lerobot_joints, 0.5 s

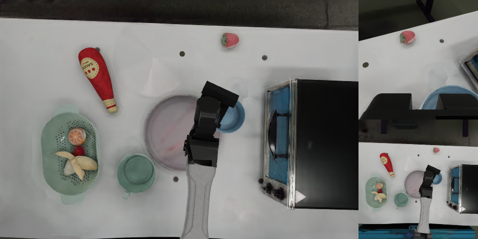R joints -6 133 116 -30 16 10, 576 -98 126, 62 -34 -70, -41 -91 7, 6. Camera 516 27 1046, 2 -2 -100, 2 -100 2
{"j1.pos": -5.9, "j2.pos": 132.8, "j3.pos": 116.0, "j4.pos": -30.2, "j5.pos": 15.9, "j6.pos": 10.3, "grip.pos": 8}

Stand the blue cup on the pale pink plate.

{"j1.pos": 2.8, "j2.pos": 126.1, "j3.pos": 101.1, "j4.pos": -25.3, "j5.pos": 23.2, "j6.pos": 19.0, "grip.pos": 0}
